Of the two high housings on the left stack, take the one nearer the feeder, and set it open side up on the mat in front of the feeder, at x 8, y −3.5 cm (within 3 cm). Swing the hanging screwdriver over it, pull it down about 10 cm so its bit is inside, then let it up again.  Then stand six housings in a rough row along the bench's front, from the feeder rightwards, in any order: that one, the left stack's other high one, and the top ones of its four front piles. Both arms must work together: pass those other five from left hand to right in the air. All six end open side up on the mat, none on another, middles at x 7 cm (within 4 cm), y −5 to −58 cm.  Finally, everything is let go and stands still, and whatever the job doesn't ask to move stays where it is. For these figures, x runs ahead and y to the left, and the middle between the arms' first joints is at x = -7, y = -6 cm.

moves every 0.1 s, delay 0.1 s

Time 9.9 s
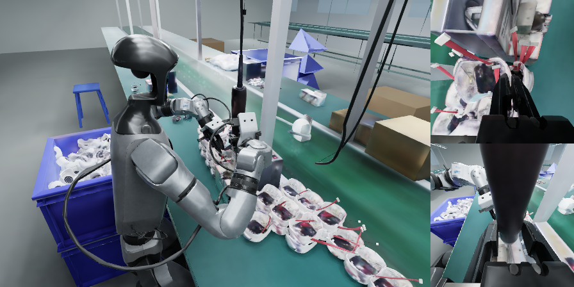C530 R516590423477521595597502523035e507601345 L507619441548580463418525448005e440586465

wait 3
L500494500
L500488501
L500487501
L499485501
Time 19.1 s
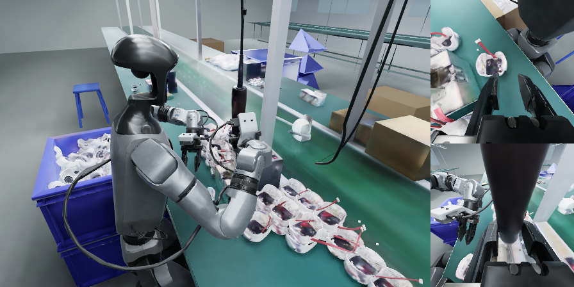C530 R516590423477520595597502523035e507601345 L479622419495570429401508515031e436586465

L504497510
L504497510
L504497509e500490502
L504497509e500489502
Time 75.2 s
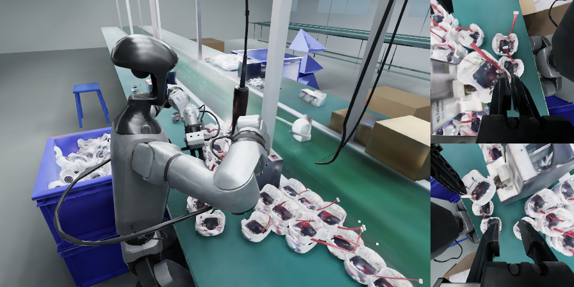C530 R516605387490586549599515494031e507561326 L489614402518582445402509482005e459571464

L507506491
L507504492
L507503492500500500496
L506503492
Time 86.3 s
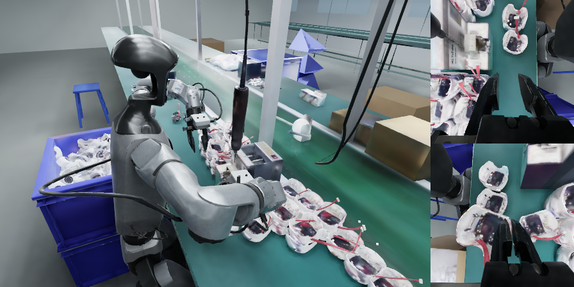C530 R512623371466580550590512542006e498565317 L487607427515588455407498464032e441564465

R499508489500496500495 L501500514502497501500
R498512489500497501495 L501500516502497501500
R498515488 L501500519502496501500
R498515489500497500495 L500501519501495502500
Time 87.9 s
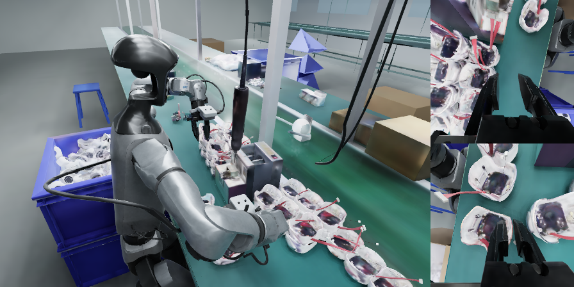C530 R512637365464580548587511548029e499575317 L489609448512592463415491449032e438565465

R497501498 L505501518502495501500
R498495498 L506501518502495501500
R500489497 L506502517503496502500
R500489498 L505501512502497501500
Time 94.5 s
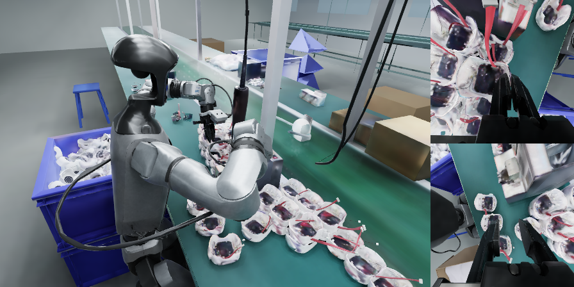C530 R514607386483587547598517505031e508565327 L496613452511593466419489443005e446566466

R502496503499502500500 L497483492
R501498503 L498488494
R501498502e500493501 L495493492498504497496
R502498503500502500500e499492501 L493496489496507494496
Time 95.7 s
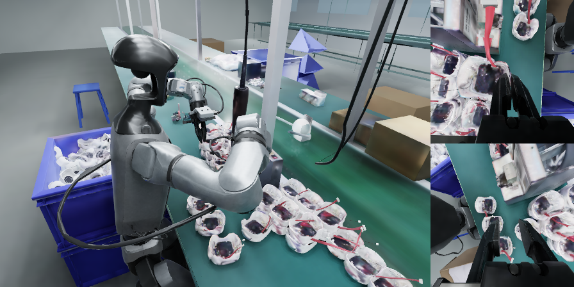C530 R515605387484587547599517501031e509562328 L488608440517587454408498461005e435563464

Re498493499 L494501488496506497496
L494502487496506497496
L492502484496507496496
L491502483495507495496
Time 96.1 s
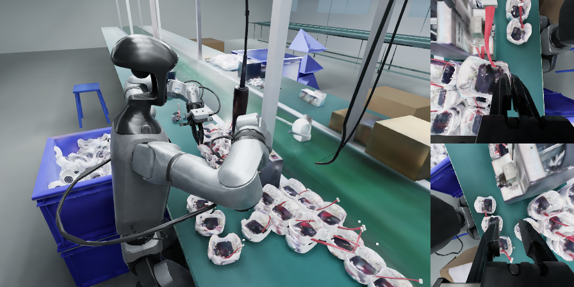C530 R515605387484587546599517501031e509561328 L486608436517585450405501468005e432562463

L492502485495507496496
L494502484496506497496
L497502482496505497496
L498503482496505497496
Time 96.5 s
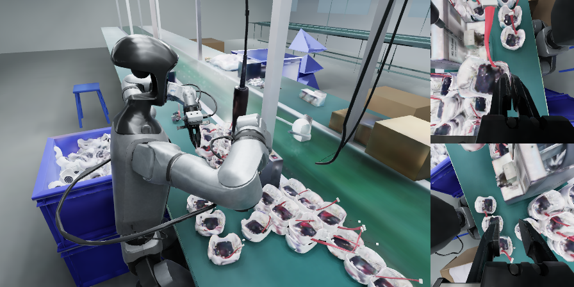C530 R515605387484587546599517501031e509561328 L485609431518582446403505475005e430562462

L498503482496505498496
L498503482496505498496
L498504481496505498496
L498504482496504498496
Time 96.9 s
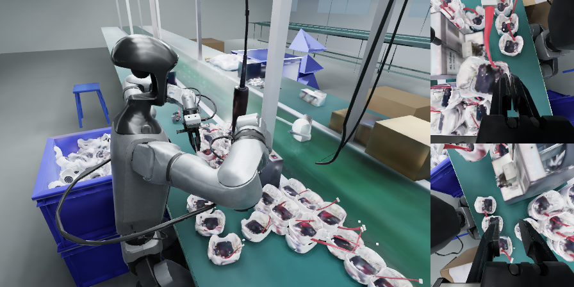C530 R515605387484587546599517501031e509561328 L485609425519579442402509481005e431562463

L499503482496504498496
L500503483497504498496
L501504482496504498496
L502504482497504499496
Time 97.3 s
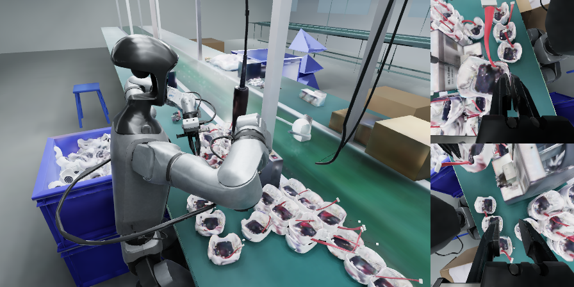C530 R515605387484587546599517501031e509561328 L485610419519577439402513486005e434564464

L502505483497504499496
L502504484497503499496
L502504484497503498496
L501504486498503499496
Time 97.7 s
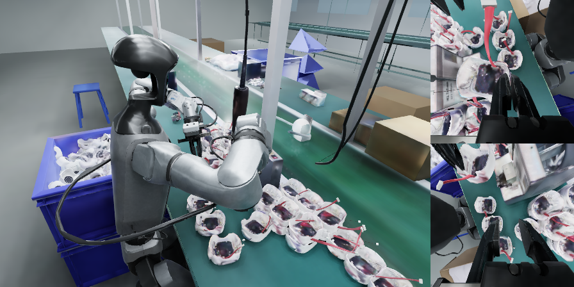C530 R515605387484587546599517501031e509560328 L487611412518574435402516491005e439566465

L501504486498503499496
Re498495499 L502504486
Re498495499 L503504485499502500496
L503505484
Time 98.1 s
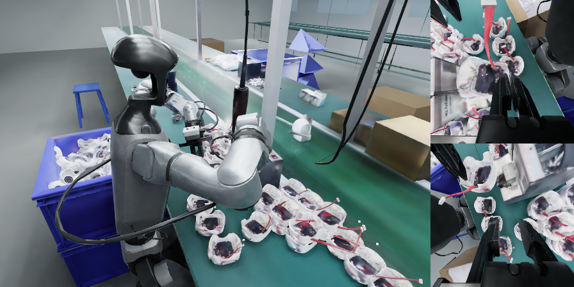C530 R515605388485587547599516501031e508560328 L488612407517573434402518494005e444568466

R499502499 L503505484499501500496
L503505484498501500496
L503504486498501500496
L503503488
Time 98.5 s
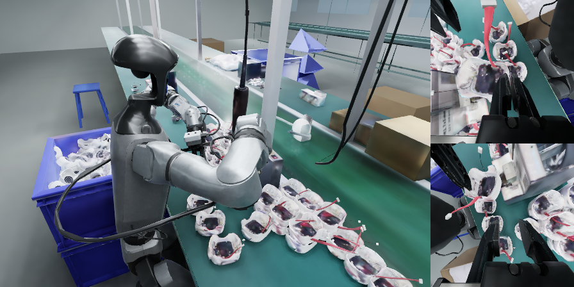C530 R515605387484587547598517501031e508560328 L490613402517571432402519496005e451571466

L503503490500501500496e514510499
L503504490e514510498
L504503491
L504502492
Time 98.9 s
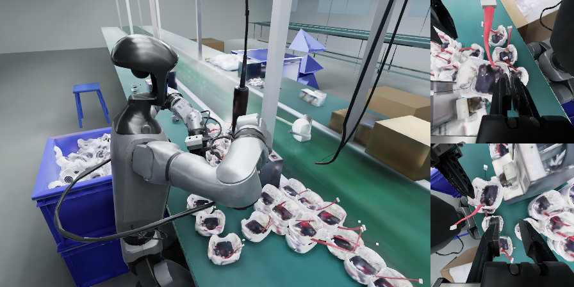C530 R515605387484587547598517501031e508559328 L491614398516571432402519497005e456573466

L503501493
L503501493
L503502494
L502502494499500500496
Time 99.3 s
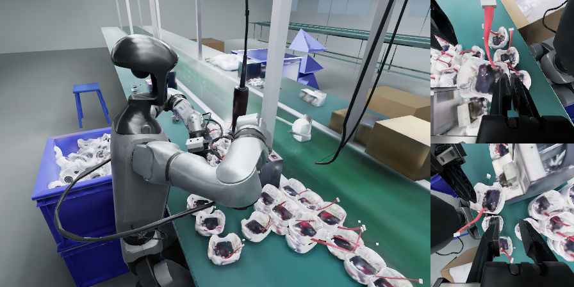C530 R515605387484587547598517501031e508559328 L491615396516571432402520498005e459574465

L502502495
L502502495
L501502496
L501502496
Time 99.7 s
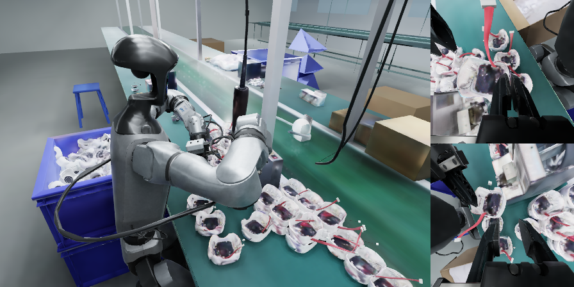C530 R515605387484587547599517501031e508559328 L492615394516571431402520498005e461575464

L501502496
L502502495
L502502496
L502502496
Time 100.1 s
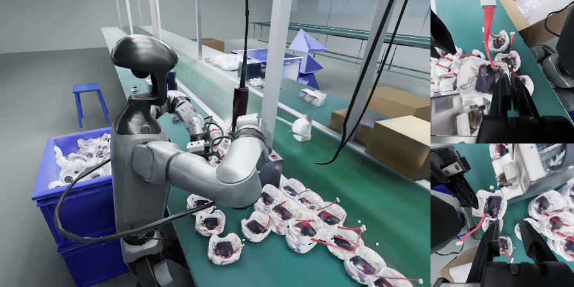C530 R515605387484587547599517501031e508559328 L492615392516571431402520498005e463576463

L502502496499501501496
L502501495
L502501495
L501501497
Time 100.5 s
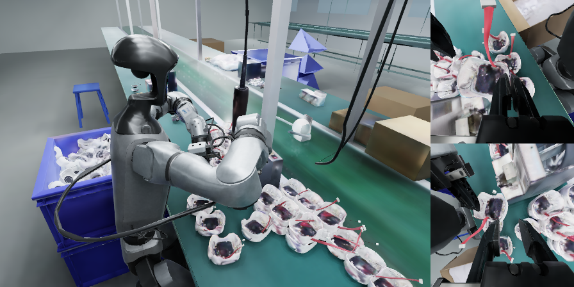C530 R515605387484587547599517501031e508559328 L493615391515570430402519499005e465576462

Le502495500
Le501495500
hold
hold
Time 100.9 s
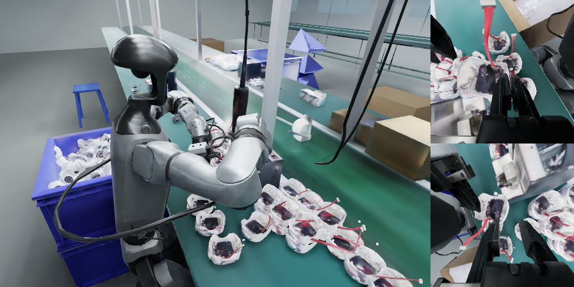C530 R515605387484587547599517501031e508559328 L493616391515571431402520499005e466576462

hold
hold
hold
hold
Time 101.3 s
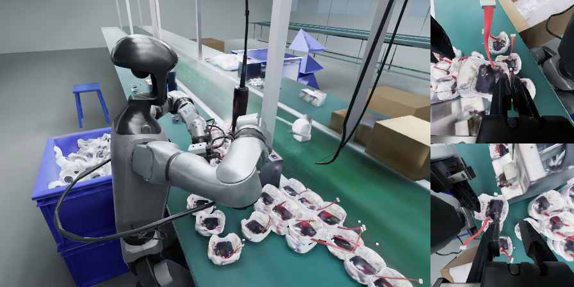C530 R515605387484587547599517501031e508559328 L493616390515570430402519499005e466576462

hold
R498503504502501500500
R497505507504501500500
R496507508505502501500
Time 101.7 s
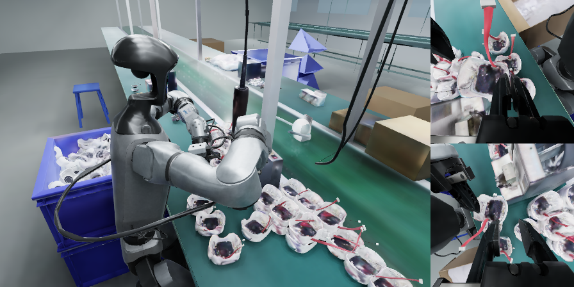C530 R515606388485587548599516501031e508560327 L493616390515570431402519499005e466576462

R496506508505501500500
R496506508505501500500
R496505507505501500500
R497505506504501501500
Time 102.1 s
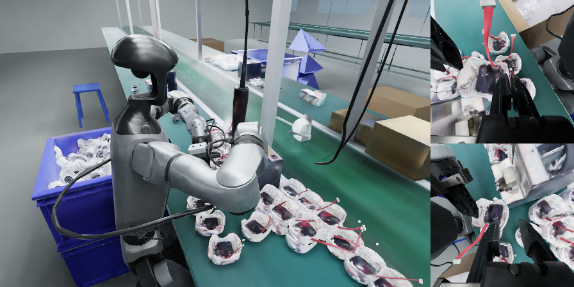C530 R514608391487584553599516500031e508561327 L493616390515570431402519499005e466576462

R497504506504501501500
R497504505503501501500
R497504504
R497505503
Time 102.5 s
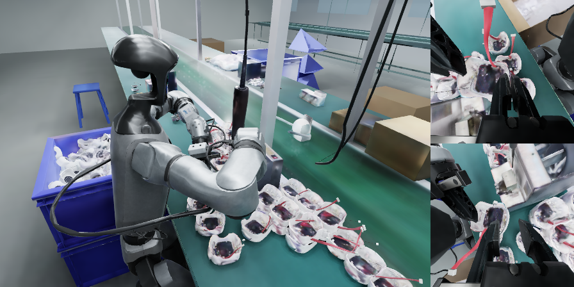C530 R514610392488582556599515499031e508563326 L493616390515570431402519499005e466576462

R497506503
R497506503
R497505503
R498505502
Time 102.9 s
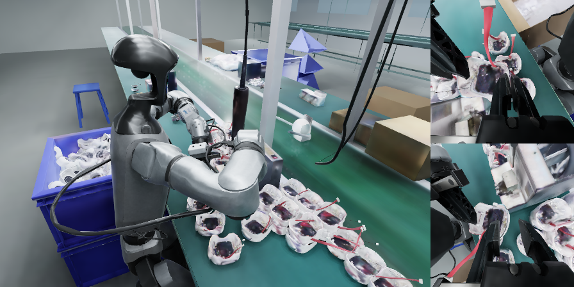C530 R513611393487582556599515500031e508564327 L493616390515570431402519499005e466576462

R498505502
R498506502
R498506503
R499506503
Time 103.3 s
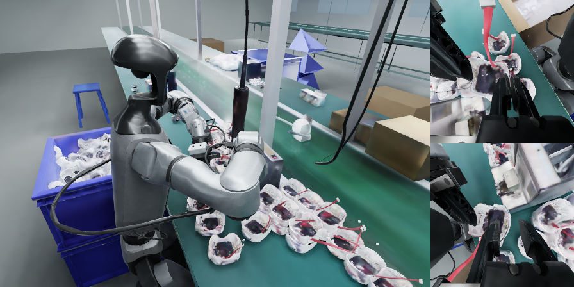C530 R513613394487582556599516500031e509564327 L493616390515570431402519499005e466576462

R499506502
R500504501
R500502501
R499501501500500500468
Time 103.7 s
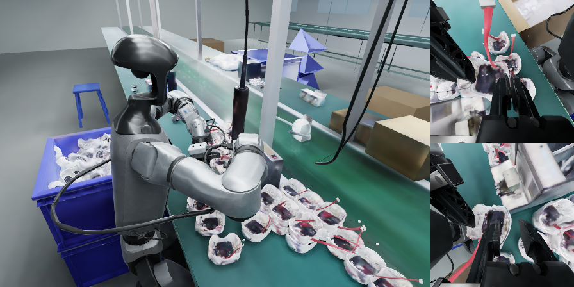C530 R513614394486582556599517500024e509565328 L493616390515570431402519498005e466576462

R499501500500500500468
R499501500500500500483
R498501499499500501490 L498502501
R499501499499500501490 L498502501
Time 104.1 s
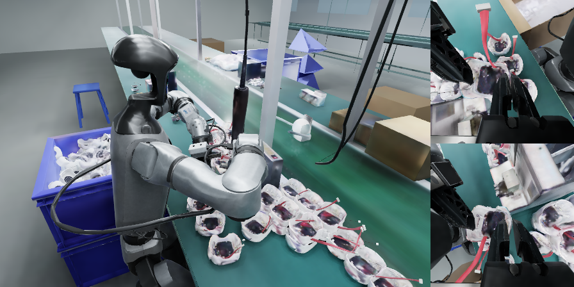C530 R513614395487581557599516500011e510565328 L494615390516569430402521498004e466576462

R499501499499500501490 L499502501
L499502501
hold
hold
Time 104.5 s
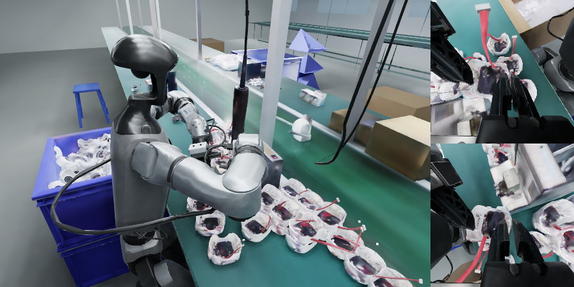C530 R513614395487582556599516500010e510566328 L494615390516570430402520498004e466576462

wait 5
L500501502501499500528
L500501502501499500528
L502499500500499499520
R501498502 L501498498
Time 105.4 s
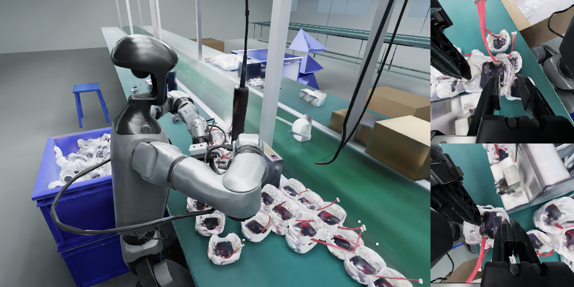C530 R512615394486582555599517499003e510566328 L494616391516572432402519497031e466576462

R501499502 L500498497
R501499501 L500498498
L499498498
L499494500
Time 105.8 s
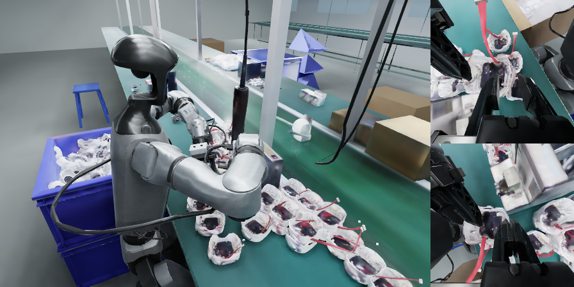C530 R513614394487582556599517499003e510566328 L494616391516571431402519497032e465575462

L499491503
L499487506
L498485507
L498484506
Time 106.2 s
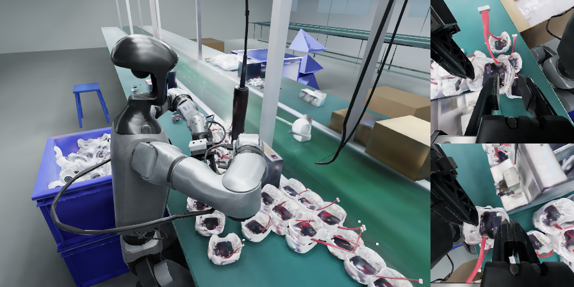C530 R513614394486582556599517499003e510565328 L494612393516571431402520497032e464573463

L498484506
L498486505
R501501495501499500497 L498491509500499501500
R503502489 L497496513501497502500
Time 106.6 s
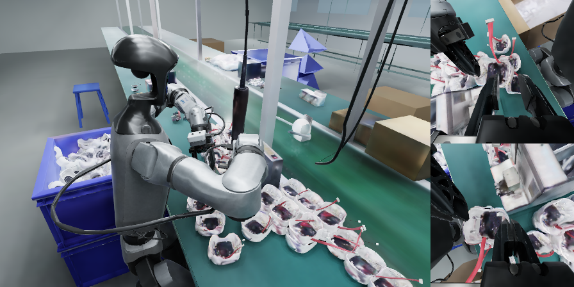C530 R513614393486582556598518499003e508565327 L493607396516571432402519497032e459569464

R505503485 L497498516501496502500
R504501486501497499497 L496500516502496503500
R504501486501497499497 L496500516502496503500
R503501491501497499497 L498500512501497502500
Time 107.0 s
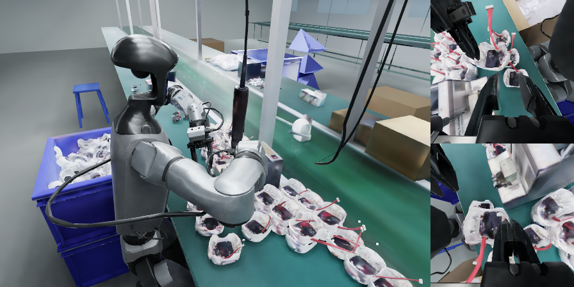C530 R515615388486581557598517500003e505564323 L491607401517573434402517493032e454568465

R502502490 L498500512501497502500
R502503488 L498500513501497502500
R504503485500498500497 L498500516502496502500
R504503486 L498500517502495503500
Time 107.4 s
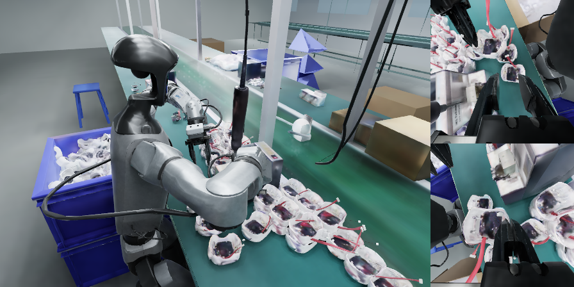C530 R515616384484581557598517503003e502563321 L490607405517574436401514490032e449566466

R505503485501498499497 L497500517502495503500
R505504484 L497500518502495503500
R505503484501498500497 L498500518502495502500
R504502488 L499500514501496502500
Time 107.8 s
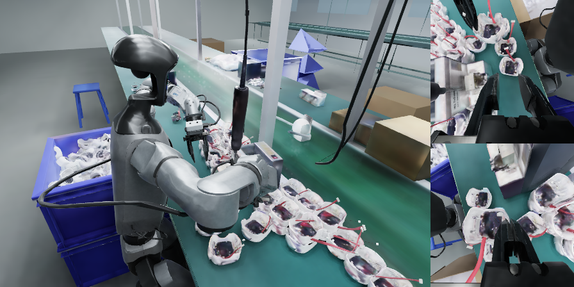C530 R517617378484580557598517505003e499561318 L488607410518577438402511486032e444565466

R504503487 L500501515501496502500
R504503486501499500497 L499501516502496503500
R504504484 L499501519502495503500
R505503484501498500497 L498501519502495503500
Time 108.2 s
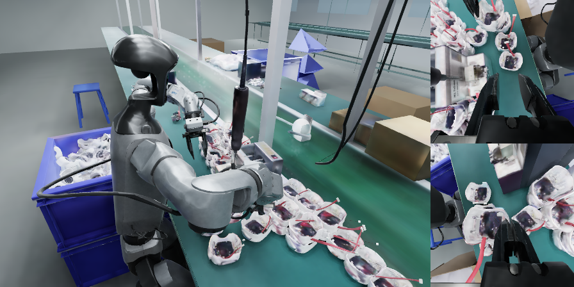C530 R518617374483580558598517506003e497560317 L487606415518578441402509483032e439564465

R504503484 L498501519502494503500
R505504483500498500497 L497501519502494503500
R505504483 L497501519502494503500
R504503486 L498501516501496503500
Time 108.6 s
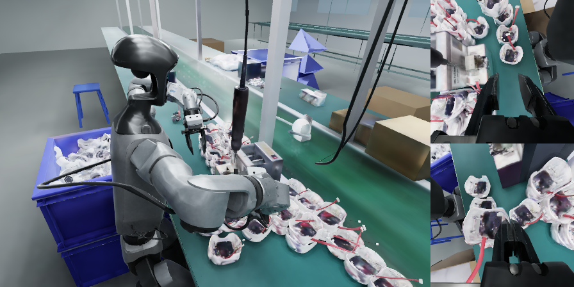C530 R520618368481579558598517509003e495559316 L486606421519580444403508477032e435563464

R503503485500499500497 L499501515501496503500
R502504484 L498502517502495504500
R503504482500499500497 L497502519502494504500
R503504482 L497502520502494504500
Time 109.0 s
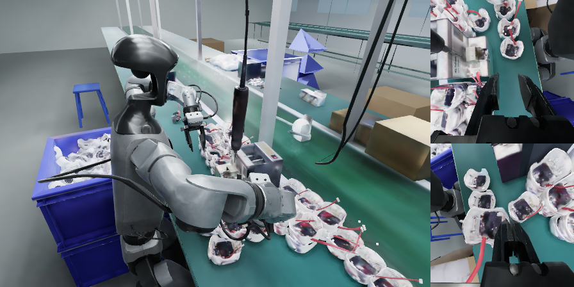C530 R521619363481579558598516510003e494559316 L485606425519582446404505474032e432562463

R503504482500499499497 L497501520502494503500
R503504482 L497501520502494503500
R503504481500499499497 L497501520502494504500
R503503484 L498502516502495503500
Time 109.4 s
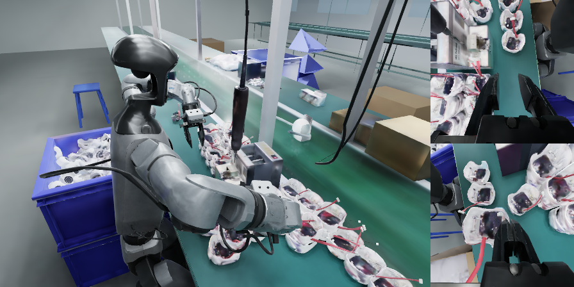C530 R522620358481579558598515512003e494559316 L484606431519584449405503470032e430561462

R502503484 L498502516502494503500
R501504483500500500497 L498502517502494503500
R501505481500499500498 L498502518502493504500
R501505481 L498502518502493504500
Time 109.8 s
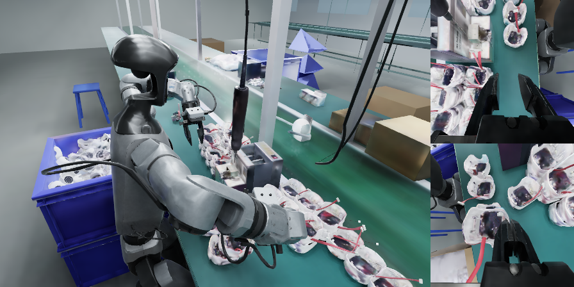C530 R522621352480579558598514514003e493559315 L484606436519586452406502465032e429561462

R501505481500499499497 L498502519503493504500
R500506481 L498502519503493504500
R500506481500500499497 L498502519503493504500
R500505485 L498502516502494504500
